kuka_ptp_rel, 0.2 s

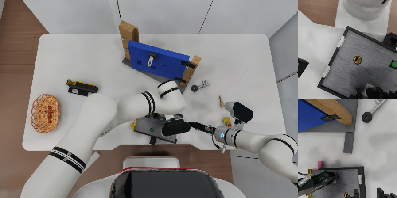R joints -7 82 -116 -122 -126 -58 232, 229 -175 110, 28 42 -86, -28 -82 -50, 37. L joints -92 -124 149 37 96 66 282, 285 -49 49, -1 0 -100, -21 98 0, 31. Camera 147 19 872, 25 -1 -97, -2 -100 1

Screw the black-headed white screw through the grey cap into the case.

R: GRIP(37.9)
L: PTP_REL {A1 0.15, A2 0.24, A3 0.07, A4 0.50, A5 0.04, A6 0.11, A7 -0.47}
L: GRIP(34.1)
